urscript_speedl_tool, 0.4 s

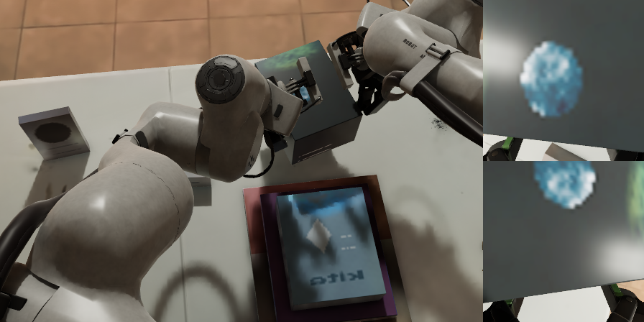R 192 948 611, -44 89 6, -38 -25 89, 90. L 56 950 553, 25 90 36, 38 26 -89, 91. Camera 1104, 0 90 43, 100 0 0

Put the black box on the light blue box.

speedl(in_tool([0.086, -0.210, -0.065, -0.10, -0.07, 0.21]), a=5) # right
rq_move(1) # right
speedl(in_tool([-0.014, 0.181, -0.100, -0.09, 0.06, 0.21]), a=5) # left
rq_move(0) # left
